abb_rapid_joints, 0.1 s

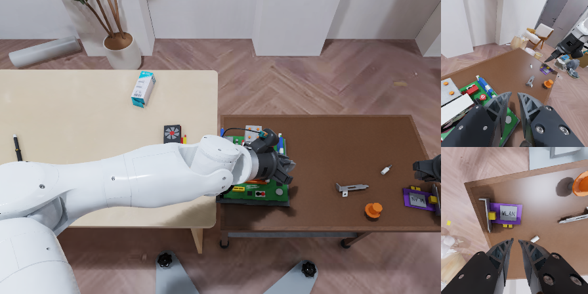R joints 28 -29 -65 -77 -56 -44 8, 456 -466 90, 20 -4 -98, 10 99 -2, 17. L joints 15 -49 7 -107 -99 18 16, 438 -85 165, 39 -71 -58, -73 -63 28, 18. Camera 85 64 814, 51 3 -86, 5 -100 0
T_ROB_R: MoveAbsJ [27.9,-29.2,-65.4,-77.1,-56.0,-43.8,7.7], vmax, fine, tool0;
T_ROB_R: g_MoveTo 17.4;
T_ROB_L: MoveAbsJ [15.4,-49.5,7.2,-107.4,-99.1,17.9,16.1], vmax, fine, tool0;
T_ROB_L: g_MoveTo 18.4;

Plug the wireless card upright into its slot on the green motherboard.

T_ROB_R: MoveAbsJ [26.8,-27.6,-66.2,-74.0,-58.7,-43.4,4.2], vmax, fine, tool0;
T_ROB_R: g_MoveTo 17.2;
T_ROB_L: g_MoveTo 19.2;
